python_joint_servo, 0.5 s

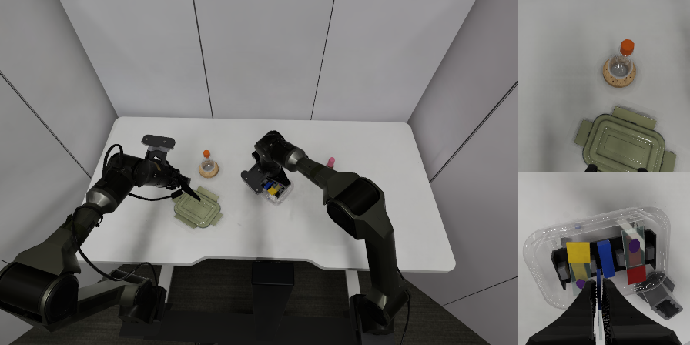R joints 44 121 -98 -11 65 -89, 356 -26 110, 20 -3 -98, 69 72 12, 2. L joints -11 65 -50 2 47 -2, 282 242 209, 48 -10 -87, -21 -98 -1, 23. Camera -162 -14 910, 56 3 -83, 5 -100 0
right.servo_j([0.761, 2.110, -1.714, -0.185, 1.133, -1.553])
right.gripper.move(0.002)
left.servo_j([-0.192, 1.135, -0.868, 0.037, 0.827, -0.027])
left.gripper.move(0.023)

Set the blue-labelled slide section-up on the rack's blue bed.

right.servo_j([0.621, 2.068, -1.705, 0.033, 1.103, -1.404])
right.gripper.move(0.000)
